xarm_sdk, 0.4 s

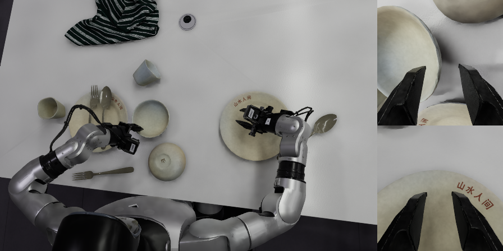R 299 -202 48, 30 74 -60, 93 -37 0, 27. L 240 100 43, 14 -38 -92, -83 46 -32, 35. Camera 145 -202 850, 15 18 -97, 4 -98 -18
right.set_servo_cartesian([299.1, -202.4, 48.1, 179.6, -53.3, 68.5])
right.set_gripper_position(295)
left.set_servo_cartesian([240.2, 100.4, 42.6, -160.8, -14.2, -124.0])
left.set_gripper_position(379)

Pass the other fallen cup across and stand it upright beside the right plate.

right.set_servo_cartesian([299.1, -202.3, 48.0, 179.6, -53.4, 68.5])
right.set_gripper_position(289)
left.set_servo_cartesian([277.7, 120.4, 88.6, -160.0, -25.0, -104.2])
left.set_gripper_position(850)
